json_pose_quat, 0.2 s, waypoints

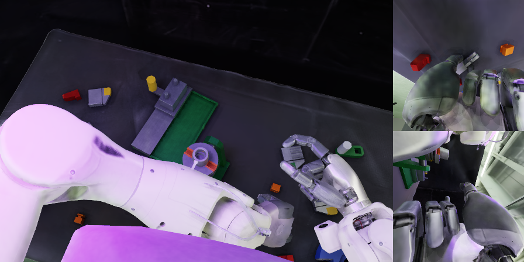R 424 -114 199, 10 99 6, -87 5 49, 46, tips -49 -65 202, -45 -120 202, -21 -75 99, -2 -79 92, 15 -87 82. L 318 -124 14, 25 8 -96, 32 -95 1, 28, tips -46 79 197, -45 116 198, -20 75 102, 0 77 96, 19 83 84. Camera 187 3 796, 38 9 -92, 24 -97 0
{"right": {"position": [0.424, -0.114, 0.199], "rotation": [0.399, -0.316, 0.606, 0.611], "gripper": 0.046, "thumb": [-0.049, -0.065, 0.202], "index": [-0.045, -0.120, 0.202], "middle": [-0.021, -0.075, 0.099], "ring": [-0.002, -0.079, 0.092], "little": [0.015, -0.087, 0.082]}, "left": {"position": [0.318, -0.124, 0.014], "rotation": [0.018, -0.978, -0.160, -0.132], "gripper": 0.028, "thumb": [-0.046, 0.079, 0.197], "index": [-0.045, 0.116, 0.198], "middle": [-0.020, 0.075, 0.102], "ring": [0.000, 0.077, 0.096], "little": [0.019, 0.083, 0.084]}}

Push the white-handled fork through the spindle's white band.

{"right": {"position": [0.423, -0.114, 0.199], "gripper": 0.048, "thumb": [-0.049, -0.066, 0.202], "index": [-0.045, -0.119, 0.202]}, "left": {"position": [0.318, -0.123, 0.011], "rotation": [0.018, -0.978, -0.161, -0.132], "ring": [0.000, 0.077, 0.095]}}
